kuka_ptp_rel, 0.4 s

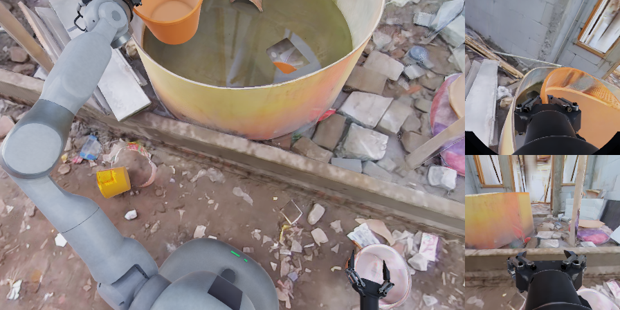R joints -102 57 72 134 45 -31 -18, 419 -338 515, 93 25 -29, 26 -97 0, 97. L joints 87 42 -40 -56 -167 17 -31, 666 740 806, 70 53 -47, 71 -60 37, 12. Camera 188 41 1411, 30 19 -94, 55 -84 0

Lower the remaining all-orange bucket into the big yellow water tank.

L: PTP_REL {A1 12.49, A2 -0.20, A3 -11.83, A4 8.11, A5 1.47, A6 0.13, A7 -3.84}
L: GRIP(0.0)
